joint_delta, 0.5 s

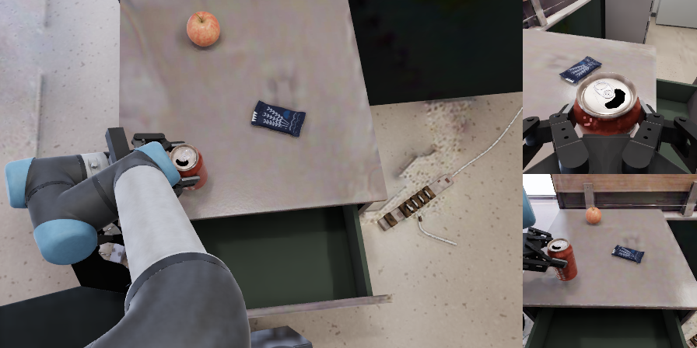R joints -156 -71 118 -115 -147 115, 441 118 123, 16 -85 -51, -98 -19 1, 63. Camera 154 18 889, 30 -5 -95, -16 -99 0

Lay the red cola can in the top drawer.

R280393577539658279499
